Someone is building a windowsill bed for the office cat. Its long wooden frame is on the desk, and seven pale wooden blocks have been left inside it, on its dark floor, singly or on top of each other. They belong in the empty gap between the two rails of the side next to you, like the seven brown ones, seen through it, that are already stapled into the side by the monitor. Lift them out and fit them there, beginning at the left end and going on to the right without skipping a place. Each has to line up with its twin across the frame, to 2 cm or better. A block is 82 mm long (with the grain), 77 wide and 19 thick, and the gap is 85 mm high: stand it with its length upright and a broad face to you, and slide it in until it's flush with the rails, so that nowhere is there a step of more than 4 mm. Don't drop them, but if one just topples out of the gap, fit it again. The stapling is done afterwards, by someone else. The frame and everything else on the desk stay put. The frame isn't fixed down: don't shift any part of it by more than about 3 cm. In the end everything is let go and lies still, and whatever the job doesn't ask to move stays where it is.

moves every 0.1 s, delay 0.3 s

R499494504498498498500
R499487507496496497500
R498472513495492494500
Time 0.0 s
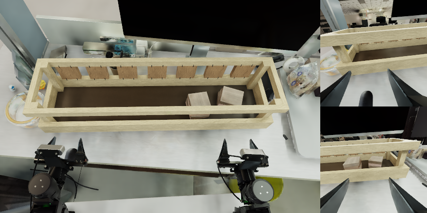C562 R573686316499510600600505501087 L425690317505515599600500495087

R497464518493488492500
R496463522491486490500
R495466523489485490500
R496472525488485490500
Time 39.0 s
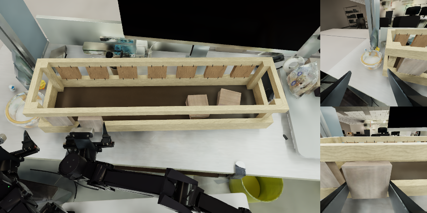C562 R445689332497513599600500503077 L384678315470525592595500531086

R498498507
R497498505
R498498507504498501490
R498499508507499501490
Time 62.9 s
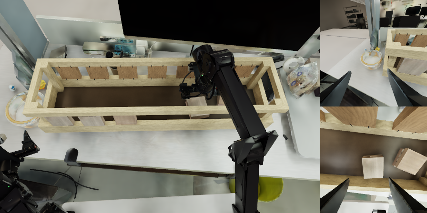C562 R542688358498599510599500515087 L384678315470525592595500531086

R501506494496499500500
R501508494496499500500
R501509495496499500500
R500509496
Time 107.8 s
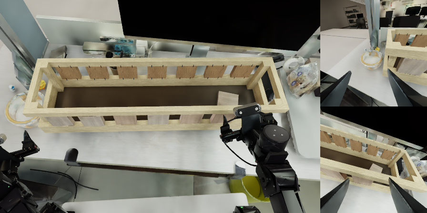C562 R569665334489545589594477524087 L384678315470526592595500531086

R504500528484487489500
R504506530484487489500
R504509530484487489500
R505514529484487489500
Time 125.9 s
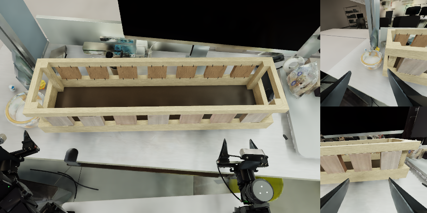C562 R573686316499510600600504500086 L384678315470526592595500531087

done
